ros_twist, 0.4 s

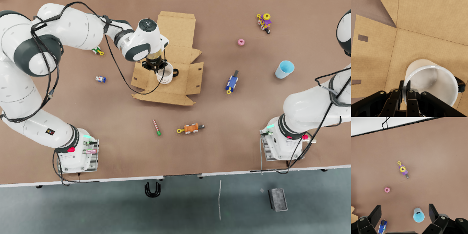R 587 -575 483, 7 -4 -100, -18 -98 2, 88. L 352 101 83, 0 1 -100, 2 -100 -1, 9. Camera -255 16 1139, 31 0 -95, -6 -100 -1

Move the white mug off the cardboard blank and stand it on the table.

right_twist: {linear: {x: 0.000, y: 0.000, z: 0.000}, angular: {x: 0.00, y: 0.00, z: 0.00}}
right_gripper: {position: 0.089}
left_twist: {linear: {x: 0.005, y: 0.022, z: 0.180}, angular: {x: 0.01, y: 0.01, z: 0.01}}
left_gripper: {position: 0.000}
